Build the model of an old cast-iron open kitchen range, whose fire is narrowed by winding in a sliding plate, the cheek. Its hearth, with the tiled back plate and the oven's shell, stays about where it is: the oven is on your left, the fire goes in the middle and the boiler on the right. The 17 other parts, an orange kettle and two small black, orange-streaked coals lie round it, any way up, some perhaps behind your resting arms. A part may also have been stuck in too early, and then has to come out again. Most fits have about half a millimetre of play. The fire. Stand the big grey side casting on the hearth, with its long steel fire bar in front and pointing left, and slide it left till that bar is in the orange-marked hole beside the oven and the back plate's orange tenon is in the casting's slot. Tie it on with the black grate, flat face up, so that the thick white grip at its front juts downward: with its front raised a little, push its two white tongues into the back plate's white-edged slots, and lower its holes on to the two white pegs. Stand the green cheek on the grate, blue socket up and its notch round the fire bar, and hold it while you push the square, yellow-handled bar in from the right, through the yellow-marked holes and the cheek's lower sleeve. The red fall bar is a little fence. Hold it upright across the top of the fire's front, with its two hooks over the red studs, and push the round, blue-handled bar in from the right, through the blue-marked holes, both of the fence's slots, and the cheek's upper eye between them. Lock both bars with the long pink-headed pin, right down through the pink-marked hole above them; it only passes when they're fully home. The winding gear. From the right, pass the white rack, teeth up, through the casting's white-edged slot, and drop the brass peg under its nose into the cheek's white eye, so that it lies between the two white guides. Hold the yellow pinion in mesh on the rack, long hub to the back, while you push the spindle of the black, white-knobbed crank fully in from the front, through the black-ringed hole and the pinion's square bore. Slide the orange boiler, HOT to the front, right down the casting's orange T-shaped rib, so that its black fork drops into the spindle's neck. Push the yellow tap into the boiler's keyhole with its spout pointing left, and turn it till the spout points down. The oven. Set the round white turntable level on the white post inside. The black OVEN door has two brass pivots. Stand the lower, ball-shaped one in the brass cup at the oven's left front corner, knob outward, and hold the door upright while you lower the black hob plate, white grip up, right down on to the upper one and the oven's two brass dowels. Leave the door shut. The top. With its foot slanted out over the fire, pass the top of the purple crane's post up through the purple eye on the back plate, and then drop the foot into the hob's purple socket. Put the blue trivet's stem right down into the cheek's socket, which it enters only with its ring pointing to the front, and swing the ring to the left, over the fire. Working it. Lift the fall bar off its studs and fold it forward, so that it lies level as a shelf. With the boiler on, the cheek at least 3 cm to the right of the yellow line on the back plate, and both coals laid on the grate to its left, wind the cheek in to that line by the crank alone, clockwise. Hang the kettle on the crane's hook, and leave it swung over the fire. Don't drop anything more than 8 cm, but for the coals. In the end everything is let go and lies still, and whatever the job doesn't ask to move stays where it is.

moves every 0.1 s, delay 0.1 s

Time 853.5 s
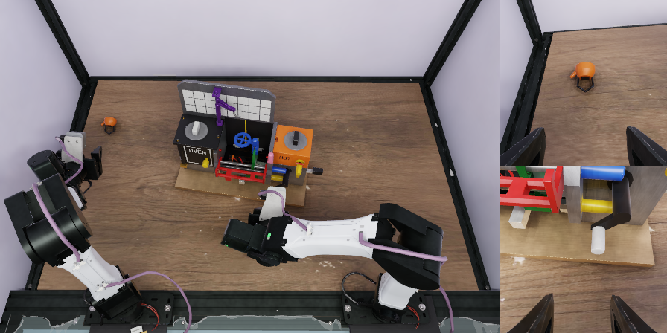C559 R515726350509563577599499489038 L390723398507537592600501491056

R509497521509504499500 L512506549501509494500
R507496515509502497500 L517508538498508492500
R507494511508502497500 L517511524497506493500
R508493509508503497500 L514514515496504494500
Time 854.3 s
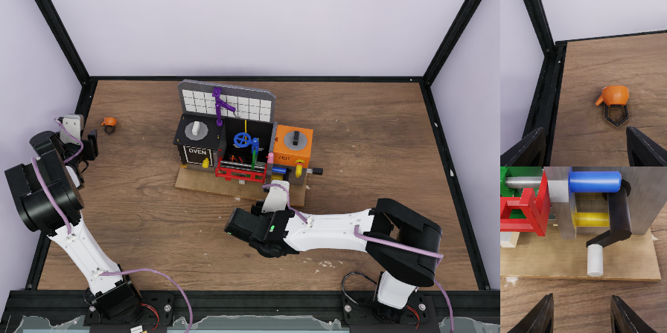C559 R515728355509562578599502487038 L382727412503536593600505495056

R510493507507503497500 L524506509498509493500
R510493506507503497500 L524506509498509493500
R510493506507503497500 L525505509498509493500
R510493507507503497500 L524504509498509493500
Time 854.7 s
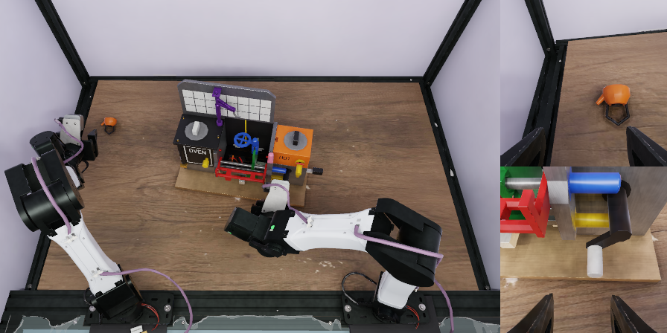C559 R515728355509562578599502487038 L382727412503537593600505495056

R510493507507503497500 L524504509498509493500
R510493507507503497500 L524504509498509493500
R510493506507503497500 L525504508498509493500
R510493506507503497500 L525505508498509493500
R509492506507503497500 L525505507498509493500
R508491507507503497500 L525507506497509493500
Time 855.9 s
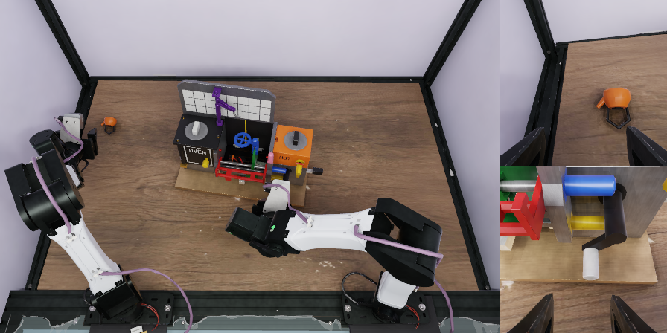C559 R517728356511560579599501486038 L382726413503536593600505495056

R505495503504502498500 L524507505497508493500
R503497502503501499500 L524507505497508493500
R503497502 L524507505497508493500
R502497501 L524507505497508493500
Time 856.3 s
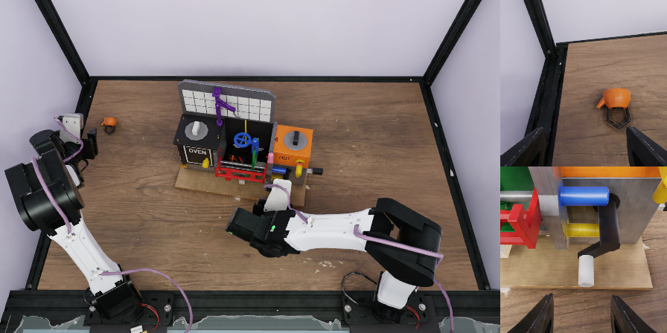C559 R517727356512558580599500485038 L382727413503536593600505495056

R502497501 L522507505498508493500
R502497501 L515505502498506494500
R502497501 L507504500499503496500
R502497501 L503501499
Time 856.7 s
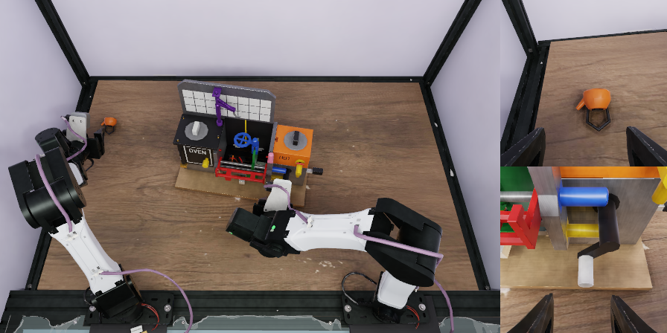C559 R517727356512558580599500485038 L388728415510538592599501489056

R502498501
R501498501
hold
hold
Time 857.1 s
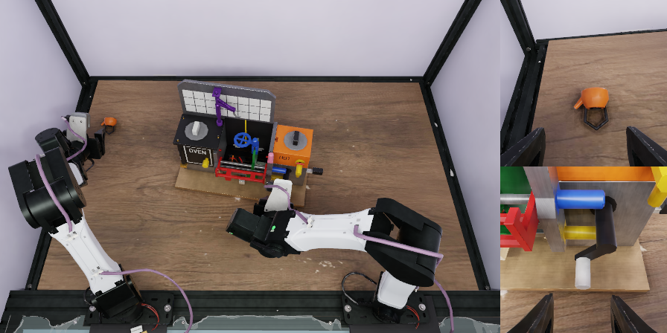C559 R518727357513557581599499484038 L388728414511538592599500488056

hold
hold
hold
hold
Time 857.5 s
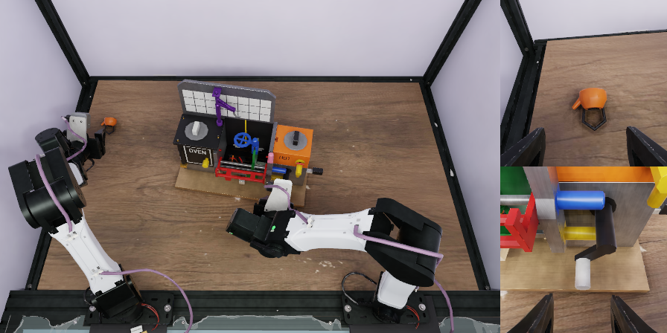C559 R518727357513557581599500484038 L388728414512537592599499488056

hold
R500501503
R500504507
R501508511
R502511513
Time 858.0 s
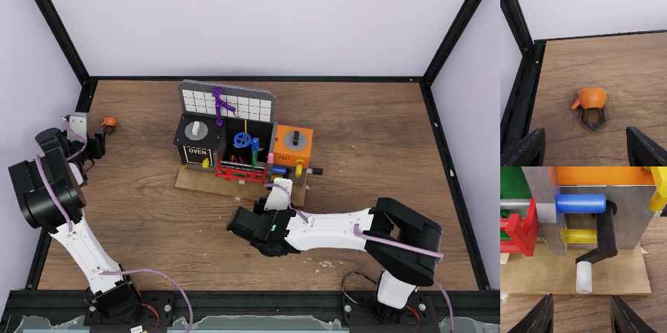C559 R518726358513556582599501484038 L388728414512537592599499488056

R501513512
R499513509
R497512507
R497511506
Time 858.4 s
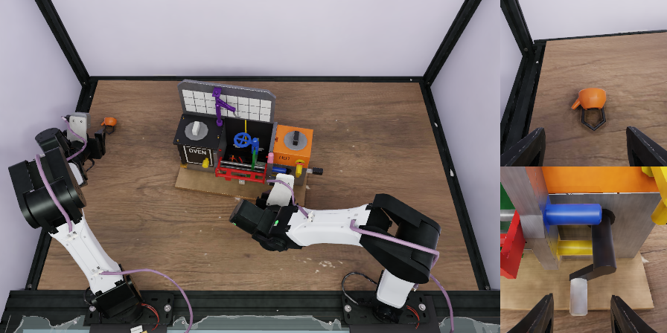C559 R520728362514555582598500483038 L388728414512537592599499488056

R497512506
R498512504497498500500
R497512504497498500500
R497512503497498501500
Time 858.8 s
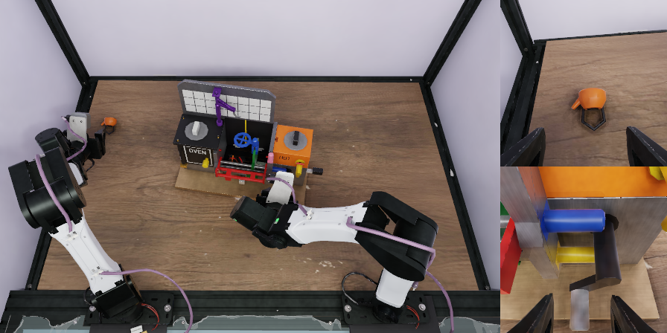C559 R520729364515554583598500482038 L388728414512537592599499488056

R497512502497498501500
R497511500496498501500
R496510498496498501500
R495509498496498501500
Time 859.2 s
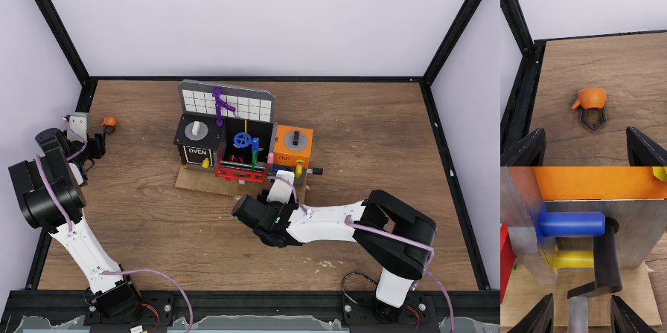C559 R520730365515554583598500482038 L388728414512537592599499488056

R495509497496498501500
R495509497496498501500
R495509497496498501500
R495509497496498501500
R495509497496498501500
R496508498496498501500
R496505498497498501500
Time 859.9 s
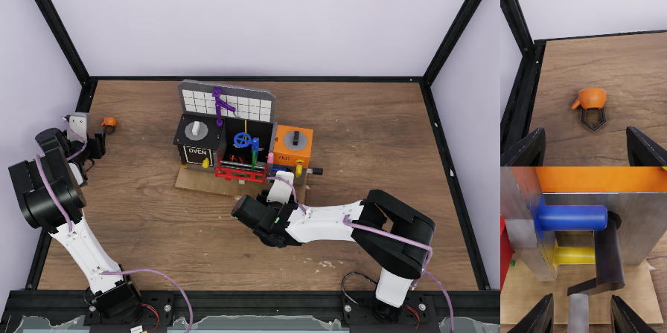C559 R520731365514555582599500483038 L388728414512537592599499488056

R497502499
R498501500
hold
hold
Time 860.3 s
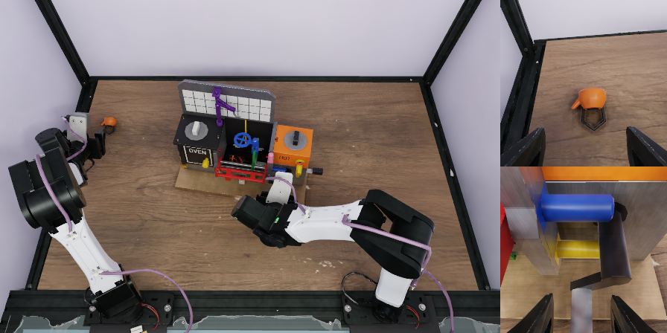C559 R519732365513557581599500484038 L388728414512537592599499488056

hold
hold
R500500500500500500462
R500500500500500500462
R497494501501500501480
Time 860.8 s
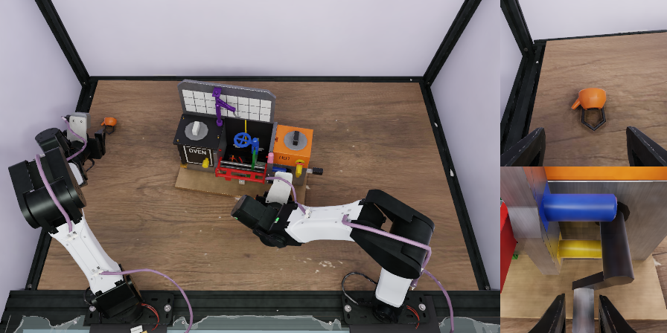C559 R519732365513557581599500484017 L388728414512537592599499488056

R493489502502500501488
R492486502502501501488
R492483503502501501488
R492481503
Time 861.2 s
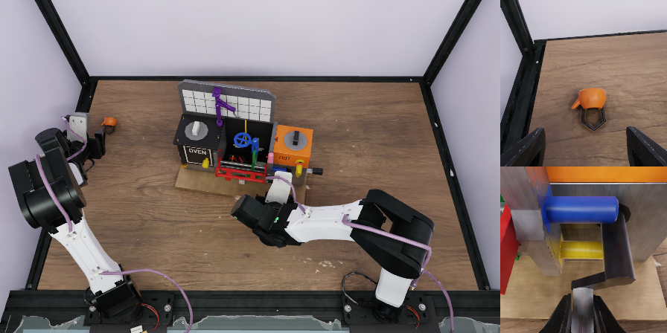C559 R519732365513557581599500485013 L388728414512537592599499488056

R494480503503501501490
R495479503503501501490
R496477503503501501490
R497475502503502502490
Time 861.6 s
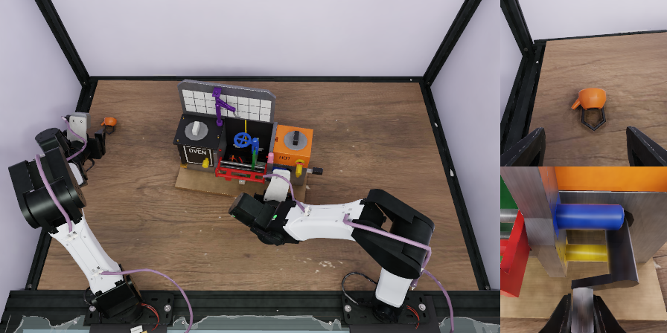C559 R518730365513558581599499485013 L388728414512537592599499488056

R499473502504502502490
R501472501504502502490
R503471501504502502490
R505469501504502502490
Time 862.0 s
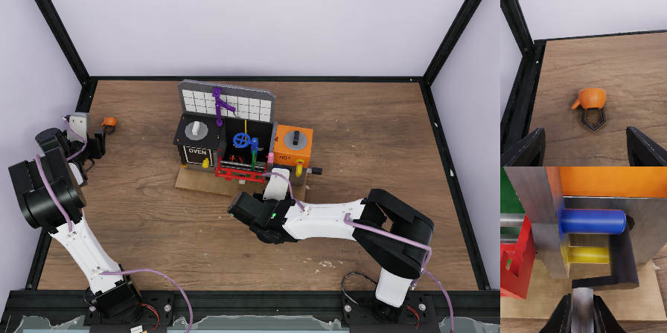C559 R518729365513558580599498485013 L388728414512537592599499488056

R507468501504502501490
R511472500503502500490
R514476500502502499490
R516481499502502498490
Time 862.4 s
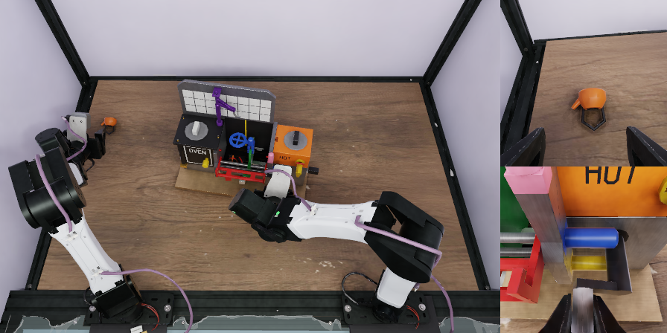C559 R518724365511557581599501485013 L388728414512537592599499488056

R518484499501502497490
R516488499501502497490
R515491498
R516492497501501498490
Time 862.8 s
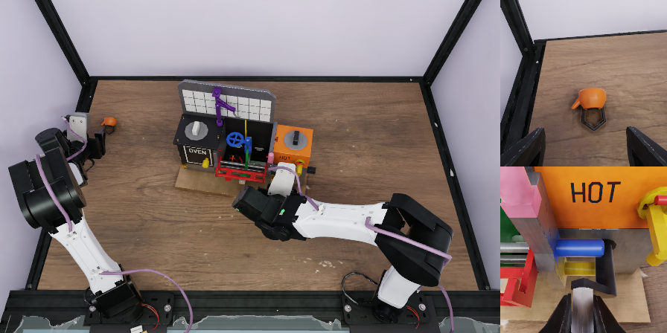C559 R520722365512557581599501485013 L388728414512537592599499488056

R517493497
R518494496500501499490
R514496497
R511497498
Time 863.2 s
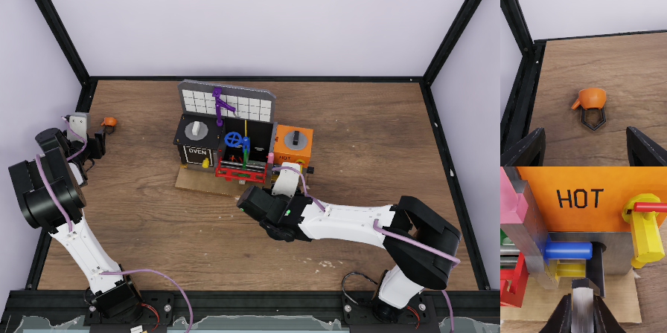C559 R522721364512557581599501485013 L388728414512537592599499488056

R509498498
R508498498
R508498498
R508498498
R508498498
R508498498
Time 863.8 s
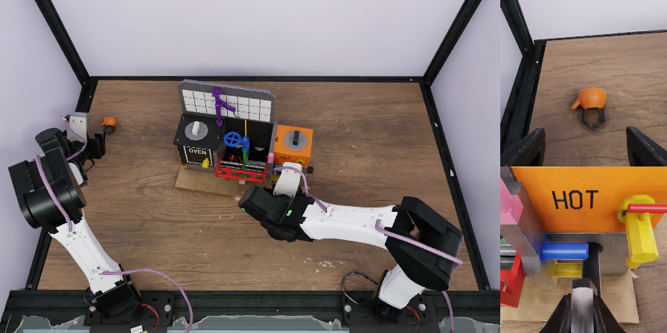C559 R523720364512557581599501485013 L388728414512537592599499488056

R508498498
R506498498
R503499499
hold
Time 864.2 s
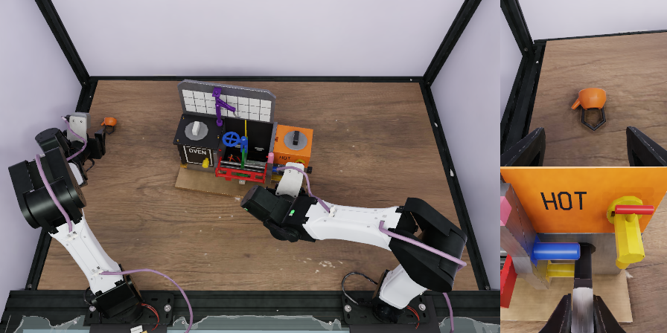C559 R524720364513557581599501484013 L388728414512537592599499488056

hold
hold
R504498500
R507497501502501499490
R507497501
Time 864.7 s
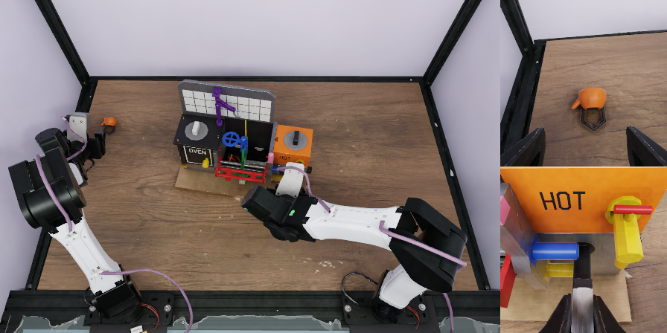C559 R525720364513557581599500484013 L388728414512537592599499488056

R506498501
R504498501
R503498501
R503498501
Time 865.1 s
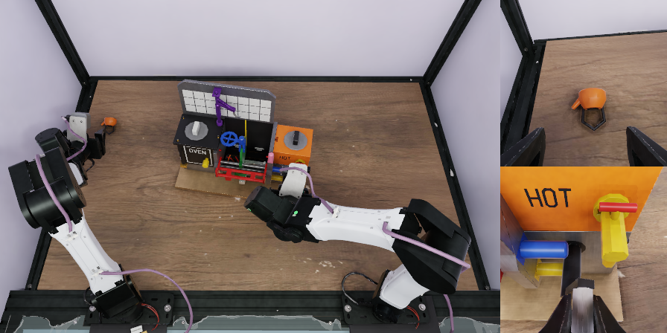C559 R527721363514557581599499484013 L388728414512537592599499488056

R501497502
R500496502
R499496502502500502490
R498496502502500502490
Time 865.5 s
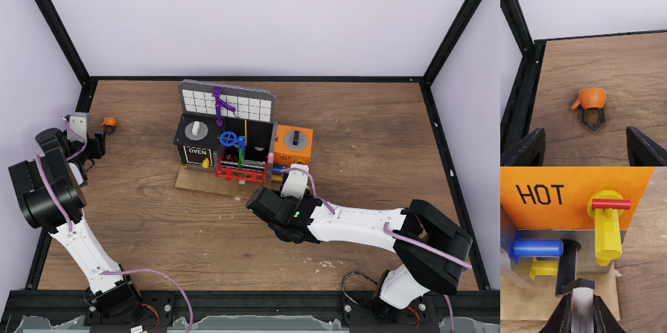C559 R528721363514557581599498484013 L388728414512537592599499488056

R498496502502500502490
R498495502502500502490
R498495502502500502490
R498495502502500502490
R498495502502500502490
R498495502502500502490
R498495502502500502490
R498495502502501502490
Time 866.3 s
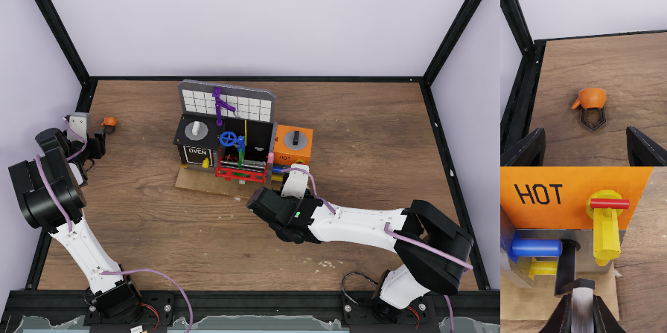C559 R528721363514557581599499484013 L388728414512537592599499488056

R498496502
R498496502
R498496502
R498496502
R498496502
R498496502
R498496502
R498496502
R498496502
R498496502
R499496502
R499496502
R499496502
R496504498498498501490 L501501504501500501490
R493511495495496501490 L501503508503500502490
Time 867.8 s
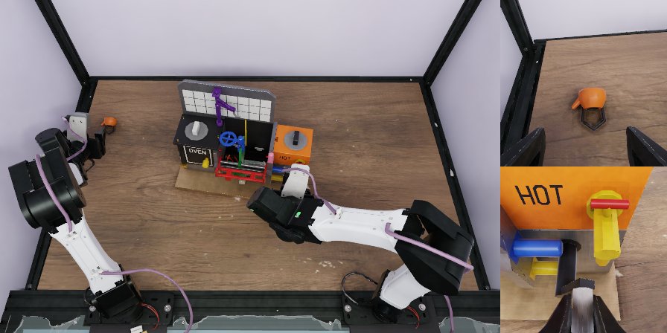C559 R528721363514558581599499484013 L388728414512537592599499488055

R493511495495496501516 L503512510503500502493
R493511495495496501516 L506519512503500501500
R493500495497498502515 L508518513
R492490494499499503500 L508513513503500500500
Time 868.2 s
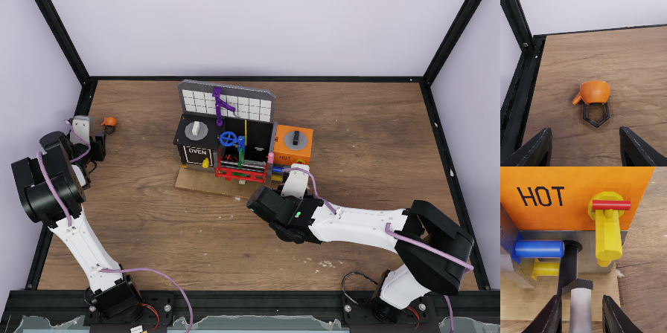C559 R528721363513557581599500484027 L388734416511537592599500488047

R492486486498499503500 L506506511504499500500
R492484478498499502500 L504501510504499500500
R497481463495497500500 L503500507502499500500
R502479454493497498500 L503501505501500499500
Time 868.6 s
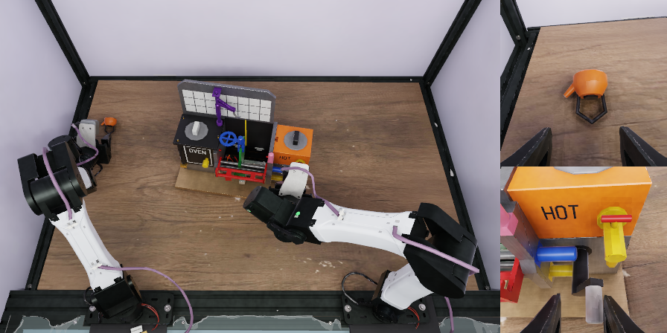C559 R525715361510556582599506484027 L390739417511536593599500489047

R524485454484492496500 L503500504
R546493458477487494500 L504500504
R557496462471482495500 L504499504
R558501462467477495500 L504498504
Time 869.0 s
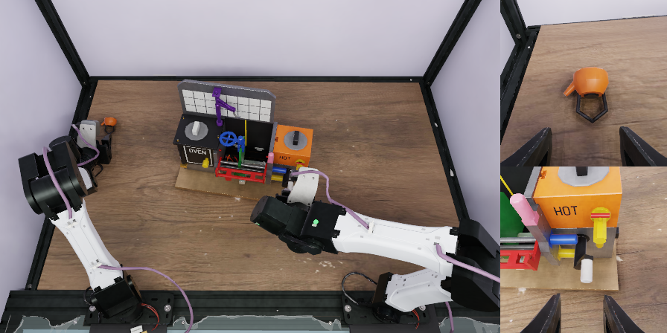C559 R529704351502561579599511489027 L390740417510536593599500489047

R547504459466472495500 L504498504
R538508457465468495500 L503498504
R528507457468466497500 L502498503
R521501458472465500500 L501498503
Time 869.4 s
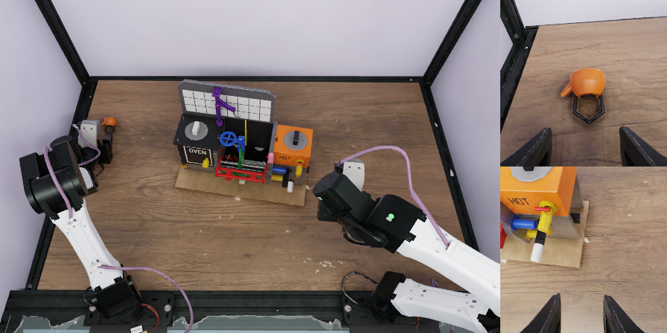C559 R549697345492576565599512498027 L391740418511536593599499489047

R511498464481465503500 L499497503
R505496469488464505500 L499497502
R497497481499464507500 L499497502
R493495492508465508500 L499497503
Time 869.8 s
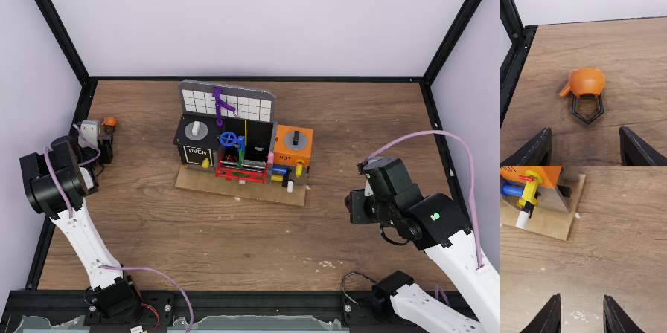C559 R560694340482583553598513514027 L391740418511536593599499489047

R489492500516465510500 L499497503
R486492506519465510500 L500497503
R485489510522465510500 L499497503
R483484512525464510500 L499497503
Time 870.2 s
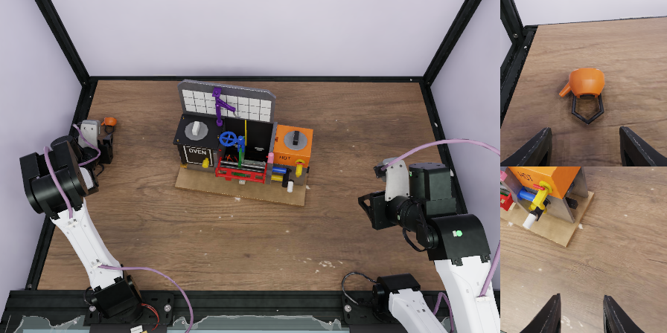C559 R565690340470574561594513530027 L391740418511536593599499489047

R482481513528464511500 L499497503
R483479513529464512500 L500497503
R482479511528466512500 L499497503
R483479509526468512500 L499497503
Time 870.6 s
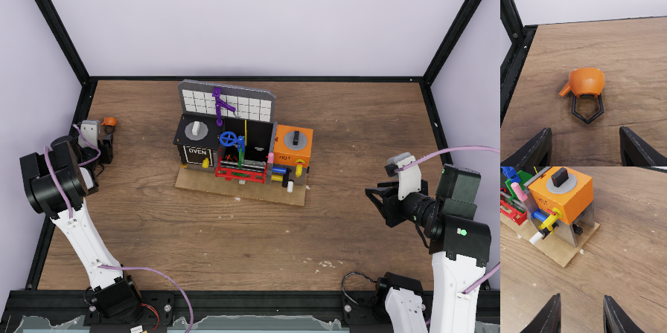C559 R568686345457559568587508548027 L391740418511536592599499489047

R482483506522472511500 L499497503
R483484503520476511500 L499496503
R484488501515481509500 L499496503
R486492499511485508500 L499496503
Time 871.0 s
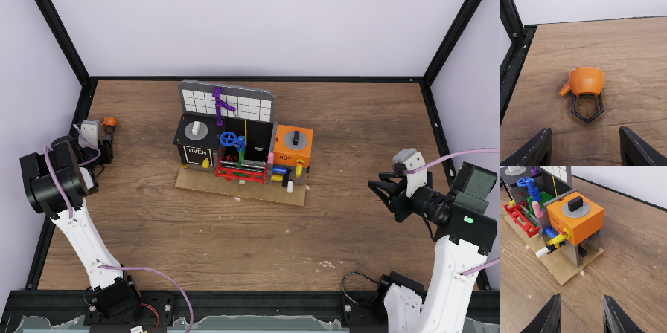C559 R568683348445546569578500562027 L391740418511536592599498489047

R487495499507488508500 L499496503
R488497499505489508500 L499496503
R489497499504490508500 L499496503
R489498498503491509500 L499497502
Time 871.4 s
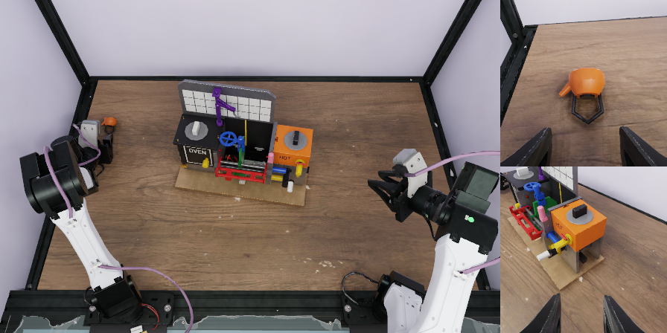C559 R568682348442544569575496566027 L391740418511536593599499489047

R489498498503491509500 L500498501
R488497498503491509500
R488497498503491509500
R488497498502491510500
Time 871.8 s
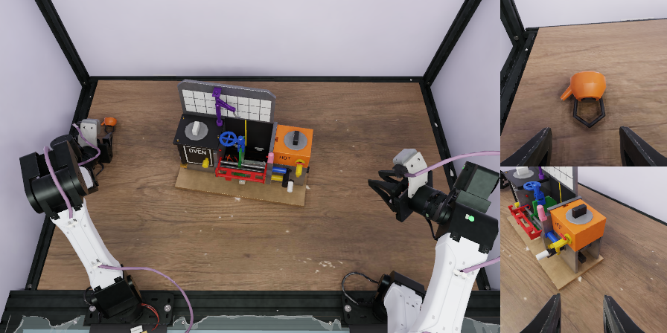C559 R568682348442544569575495566027 L390739418511536593599499489047

R488497498502491510500
R488497498502491510500
R488497497503491509500
R488497497503492509500
R488497497502492509500
R488497497502493509500
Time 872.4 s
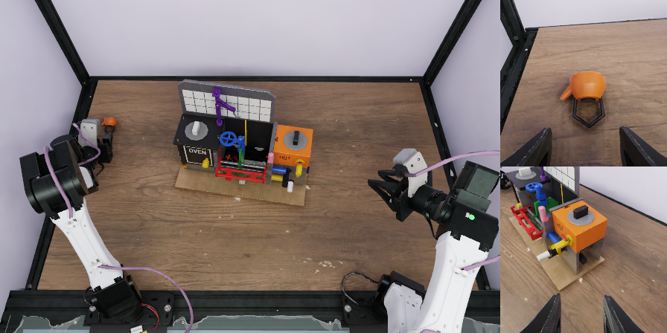C559 R568682348441543568574496567028 L391739418511536593599499489047

R489496497502493509500
R489496497502493508500
R489496497502493508500
R489497497502493508500
R489497497502493508500
R489496497502493508500
R489496497502493508500
R489496497502493508500
R489497497502493508500
R489496497502493508500
R490497497502493508500
R490496497502494507500
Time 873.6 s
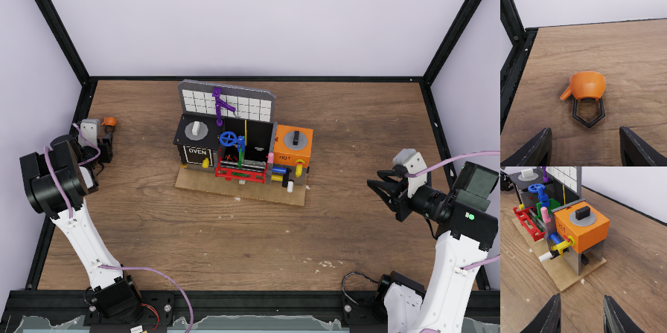C559 R567682348440542568574496568028 L391739418511536593599499489047

R491497497502494507500
R491497497502495507500
R491497497502495507500
R491497497502495507500
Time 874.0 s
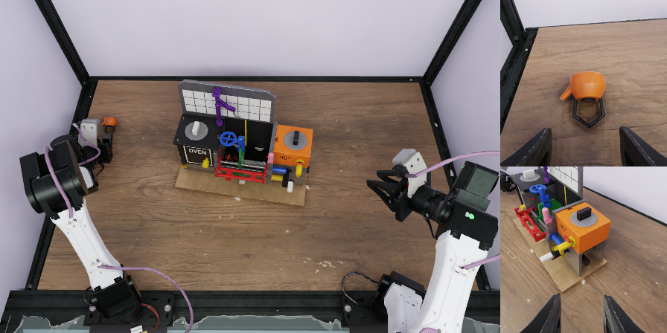C559 R567682348439542567573497568028 L391739418511536593599499489047

R491495498502495507500
R491495498502495506500
R491495497502495506500
R491495497502495506500 L501502504499500499500
R492495497502495506500 L501504507498499498500
R491495497502495507500 L502507513498499498500
R491495497502495507500 L501510516497499497500
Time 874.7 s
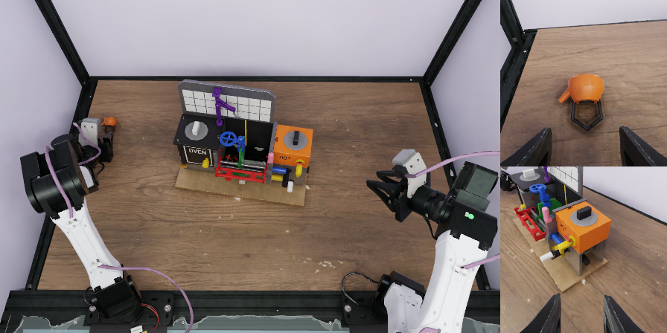C559 R567682348439542567573497568028 L391738419511535593599499488047

R491495497502495507500 L500516515495498496500
R491495497502495507500 L499518509494498496500
R491495497502495507500 L498516507495498497500
R491495497502495506500 L498515506495498498500
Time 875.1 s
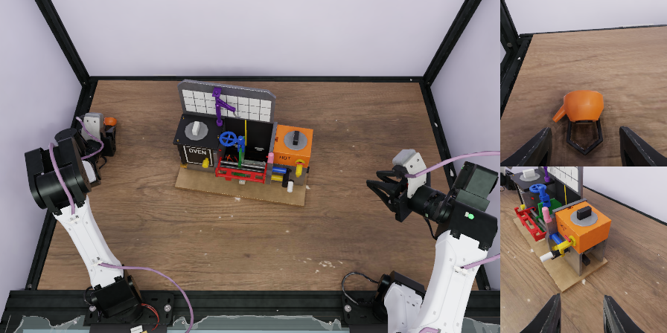C559 R567682348439542567573497568028 L392739424512535593599498488047

R491495497502495506500 L498514507496498498500
R491495497502495506500 L499514506496498498500
R491495497502495506500 L499513506496498498500
R491495497502495507500 L498514506496498498500
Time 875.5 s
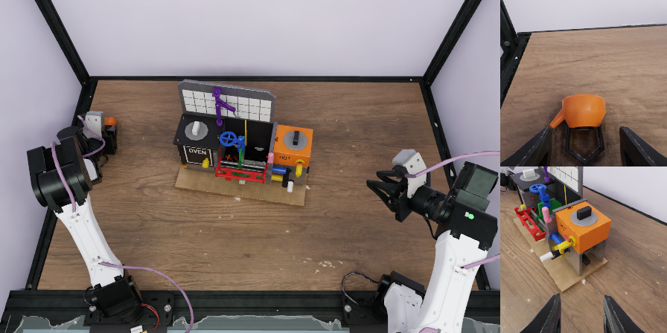C559 R567682348439542567573497568028 L392740426512535593599497488047

R492495497502495506500 L498512505496499498500
R493496498502496505500 L498511503496499498500
R495496499501497504500 L498511500496499499500
R495497499501497504500 L498511500496499499500
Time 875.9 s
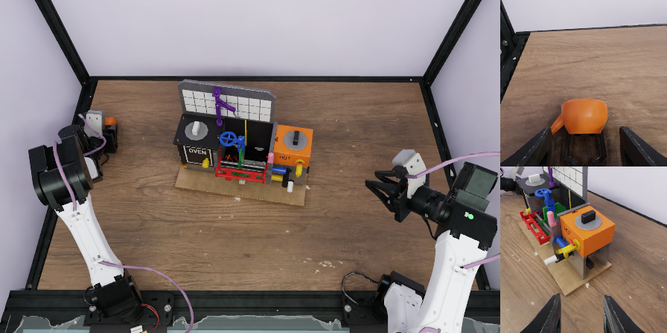C559 R566682348437540567572498569028 L392741428512536593599497488047

R496497499501497503500 L498510499497499499500
R496497499501497503500 L498510500497499499500
R496498499501497503500 L498510500497499499500
R496497499501497503500 L498510500497499499500
R496497499501497503500 L498510500497499499500
R496498499501497503500 L498509500497499499500
R496497499501497503500 L498509499497499499500
R496497499501497503500 L499506499
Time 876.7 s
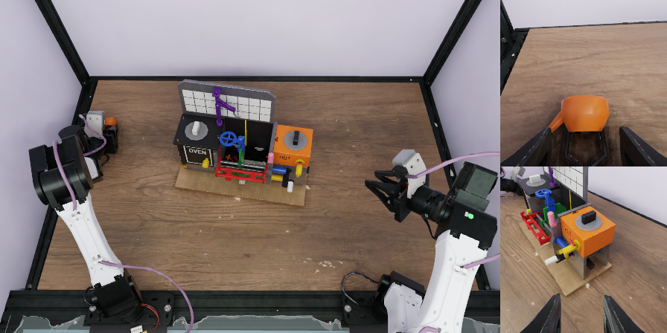C559 R566682348436540566572498570028 L392742428512537592599496489047

R496497499501497503500 L499503499
R496497499501497503500 L499503500
R496497499501497503500 L499503500
R496498499501498503500 L499503500
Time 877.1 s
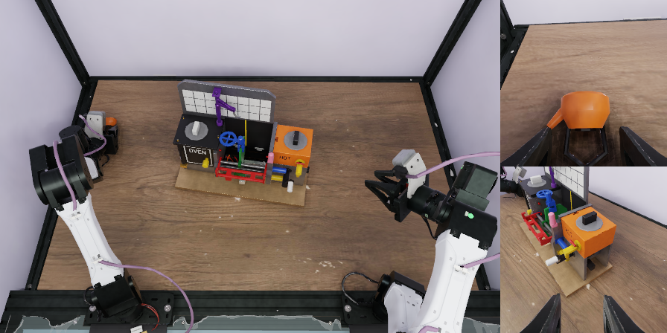C559 R566682348436539566571499570028 L392743428512537592599496489047

R497498499 L499503500
R498499499 L499502500
L499502500
L500502499
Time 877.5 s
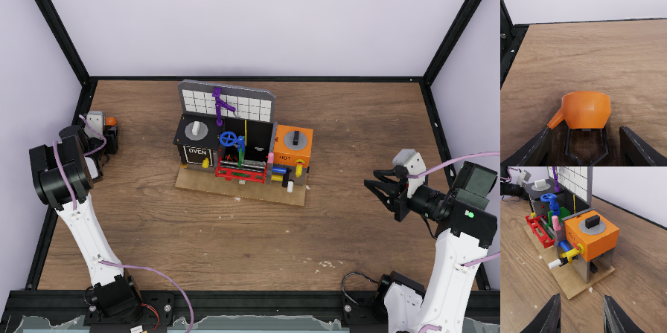C559 R565681348434537565570499571028 L392743428512538592599496489047

hold
L499500500500500500460
L499499502501500500460
L500489501501500500470
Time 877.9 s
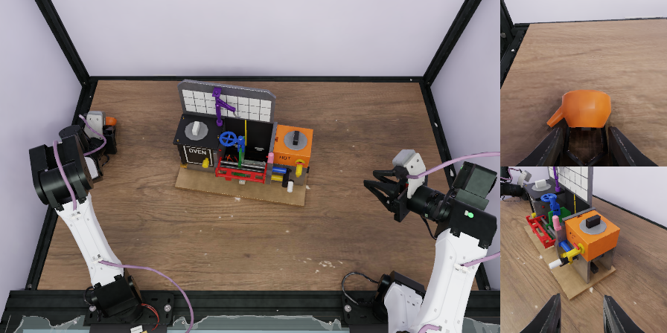C559 R565681348434537565570499571028 L392743428512538592599496489031

L500479499502500500470
L501459499501501502470
L501440498501502504490
L502441495496505511490
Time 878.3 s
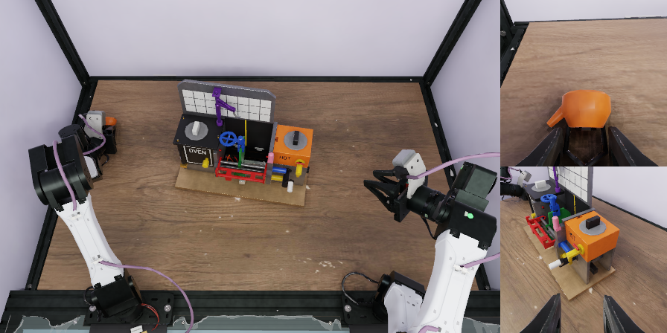C559 R565681348434537565570499571028 L392742427512540591599495489031

L502452492492508517490
L504475487486512521490
L506495481480513523490
L508502476476515525490
